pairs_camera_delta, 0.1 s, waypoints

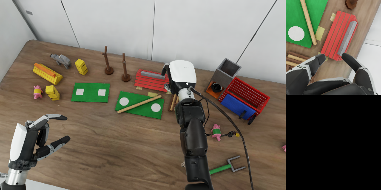R 84 -59 797, -21 16 96, -18 -98 12, 31, tips -9 129 179, -6 182 173, -12 129 110, -34 125 105, -51 127 109. L -223 97 594, 92 -15 37, -2 -95 -32, 50, tips 56 119 171, 51 191 164, 41 132 105, 62 129 97, 78 128 96. Camera 764, 0 -48 -88

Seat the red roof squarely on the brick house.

R: position x=-12 y=-26 z=+20 rotation rx=-8.0 ry=-7.8 rz=+8.3 grip=+7 thumb thumb_x=+0 thumb_y=+1 thumb_z=+0 index index_x=+0 index_y=-1 index_z=+0 | L: position x=+0 y=+0 z=-1 rotation rx=+0.0 ry=+0.4 rz=-0.1 grip=-1 thumb thumb_x=+0 thumb_y=-1 thumb_z=+0 index index_x=+0 index_y=+1 index_z=+0 little little_x=+0 little_y=+0 little_z=+0
